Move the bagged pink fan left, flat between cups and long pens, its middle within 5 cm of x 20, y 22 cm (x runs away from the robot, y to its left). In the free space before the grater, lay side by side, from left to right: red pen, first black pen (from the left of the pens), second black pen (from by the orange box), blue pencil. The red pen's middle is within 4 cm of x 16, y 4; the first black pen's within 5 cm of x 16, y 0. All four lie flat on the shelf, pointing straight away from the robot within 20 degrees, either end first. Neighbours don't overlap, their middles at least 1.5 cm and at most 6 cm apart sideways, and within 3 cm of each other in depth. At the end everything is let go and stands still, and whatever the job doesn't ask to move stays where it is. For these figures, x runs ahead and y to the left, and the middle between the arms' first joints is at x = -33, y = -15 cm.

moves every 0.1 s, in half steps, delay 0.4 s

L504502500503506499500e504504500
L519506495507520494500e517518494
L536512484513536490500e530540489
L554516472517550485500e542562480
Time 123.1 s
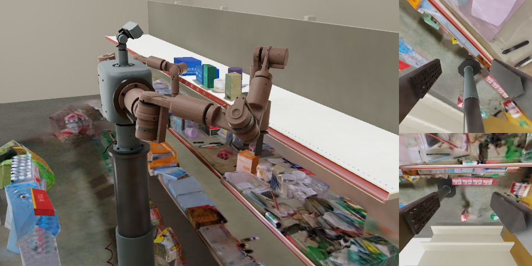C519 R544632584498600499536500407081e534595535 L465686797500600502591500459081e410596838

L569514457516558481500e545580473
L579510443516556476500e544596466
L580506435513550473500e536608459
L576500434509542473500e525612454
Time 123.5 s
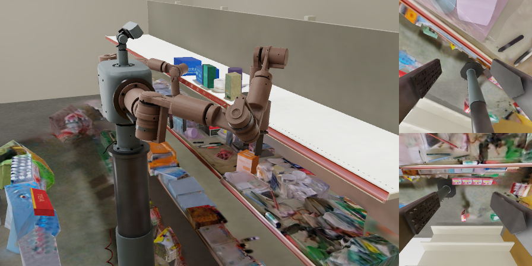C519 R544631584498600499537500407081e534595535 L470688796506600508581499442081e413602836

L565494440506530474500e515608452
L552492452503518477500e506596453
L535494467500510483500e499574461
L518498481499502491500e497546475
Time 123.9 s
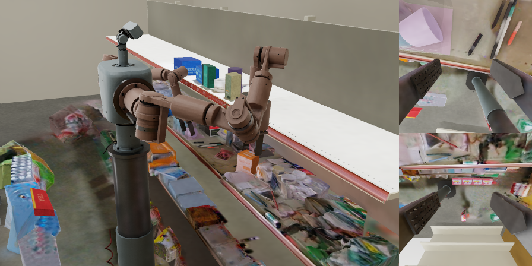C519 R544631584498600499537500407081e534595535 L485689786527595513552496415081e420620830

L508500490e500520489
L504500495
hold
hold
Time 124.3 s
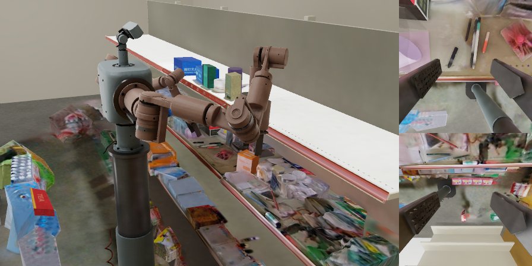C519 R544631584498600499537500407081e534595535 L494687779542590511540493409081e421637822

hold
L526504484502506494500e509502493
L581518442507518481500e540504471
L634528388515532469500e573506443
L651528345519544463500e589506424
L629518336521548463500e583502423
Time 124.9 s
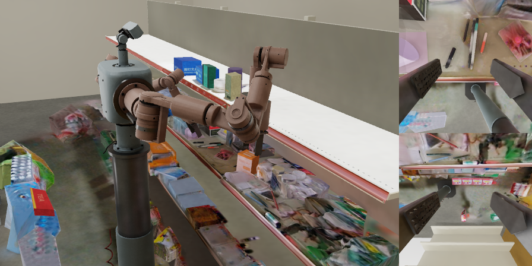C519 R544631584498600499537500407081e534595535 L496687777543589511539492408081e423639819

L579508379515536474500e555500444
L531502444506516490500e522500477
L507500488
hold
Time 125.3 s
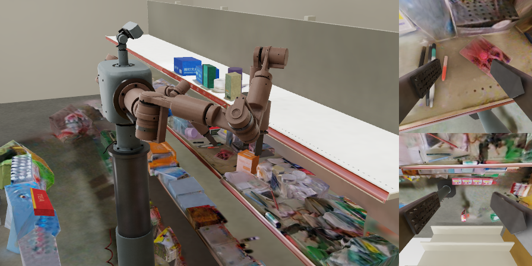C519 R544631584498600499537500407081e534595535 L521693754564577507515496401081e434640810

hold
hold
hold
hold
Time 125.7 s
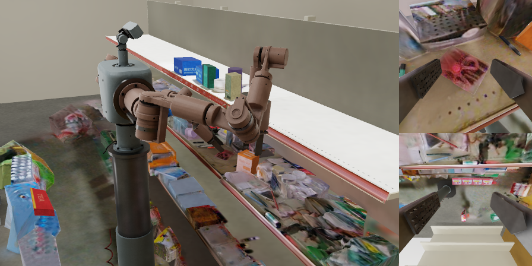C519 R544631584498600499537500407081e534595535 L528694743570571503504500400081e440640804

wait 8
L508508501500516496500
L516516504497530490500
L510514513499516493500
L507516514498516495493
L515518506499530491493
L510514513500518496500
L510514513498518495494
L515516506497528490495
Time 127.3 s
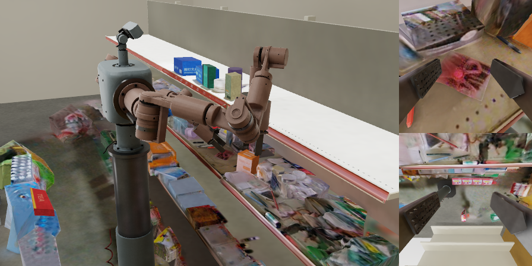C519 R544631584498600499537500407081e534595535 L531695744574567491488500401080e434639811

L509516515498516495500
L503510510499504502500
L501512503
L500512500501500503500e501512492
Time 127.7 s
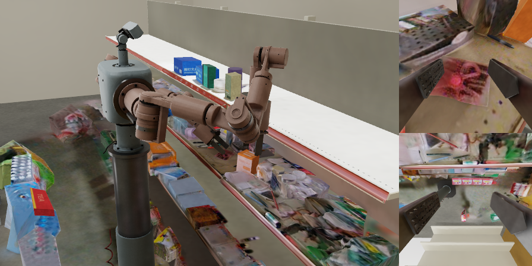C519 R544631584498600499537500407081e534595535 L533698743574563476470500405072e429637816

L498514499502500505500e501514492
L499514497500500504494
L501514498500500504494
L493512497501482507500
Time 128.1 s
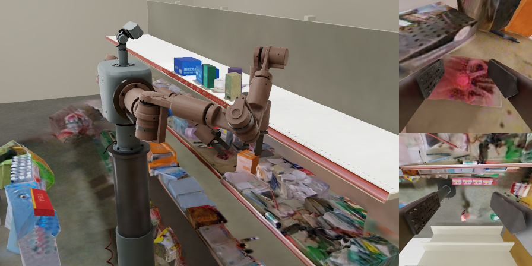C519 R544631584498600499537500407081e534595535 L534700746573563473466500406072e428634819

L486504492503466510500
L482506486503462510500
L481504484501464509500
L481504482500464504500
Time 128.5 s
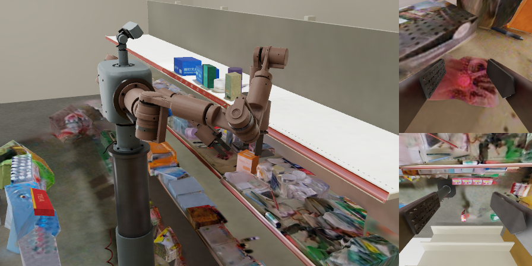C519 R544631584498600499537500407081e534595535 L535702746572565476468501405067e429637817

L481504482501464503500
L480504481501464503500e561484445
L481504482499464502500e577454447
L484500487502466501500
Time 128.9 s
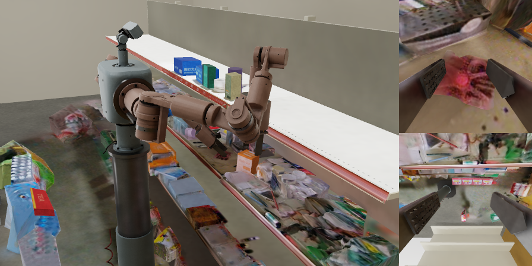C519 R544631584498600499537500407081e534595535 L532702745572569497495500400067e435644806

L482502486502464501500
L481504484502464501500e549486421
L483504483501464503500
L481504484499464502500
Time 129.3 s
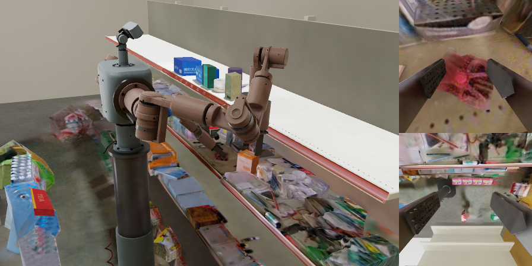C519 R544631584498600499537500407081e534595535 L529702743570569516523499403067e446643794

L479504483499462502500e534482421
L480504481499462504500e535470424
L481502484498464506500
L481504484493464506500
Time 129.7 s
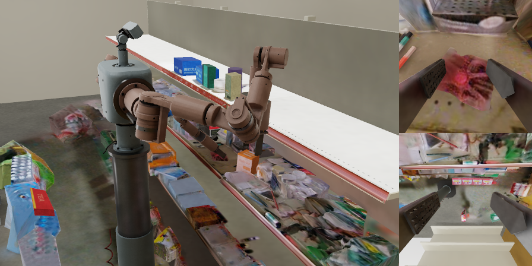C519 R544631584498600499537500407081e534595535 L526702742563569536549500413067e455641778

L481504484491464507500e519472441
L484504485494478504500e521464463
L489502489496484505500
L490504492494482504500
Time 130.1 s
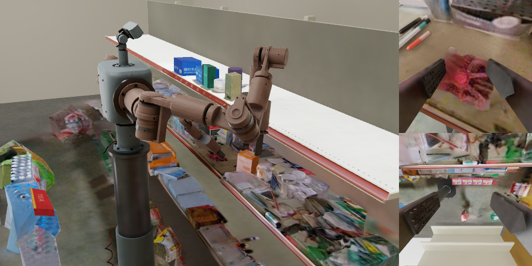C519 R544631584498600499537500407081e534595535 L523702740550570551571500430067e460637764

L489504491492480503500
L487504490493480506500e509478478
L490494492494488504500e513472488
L496480494
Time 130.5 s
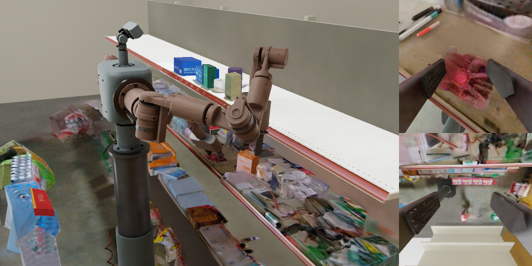C519 R544631584498600499537500407081e534595535 L521702738539574556582500443067e463632756

L499476497
L502474501
L500484500
L500494500
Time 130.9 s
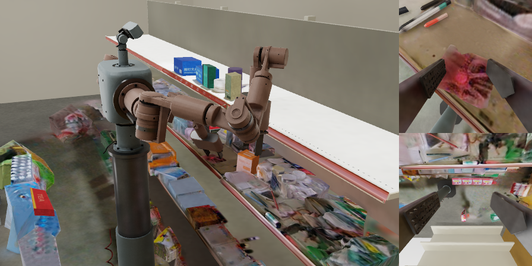C519 R544631584498600499537500407081e534595535 L519702737531577556588500452067e464629752

hold
hold
L500502500503516499500
L503502499503532497500
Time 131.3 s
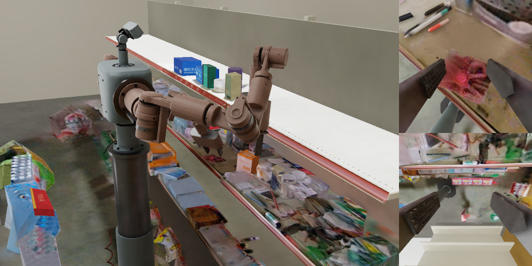C519 R544631584498600499537500407081e534595535 L519698736531577556588500452067e465627754

L502502501504536495500
L504502501504536495500
L502504501503536497500
L502504501501536496500
L504502501502536494500e499478556
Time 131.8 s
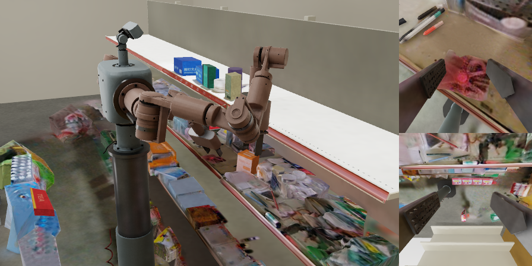C519 R544631584498600499537500407081e534595535 L519698736539576552580500439067e465628758

L503502503504536495500e500472554
L503500503504536495500
L502502501503536497500
L503502503503536497500
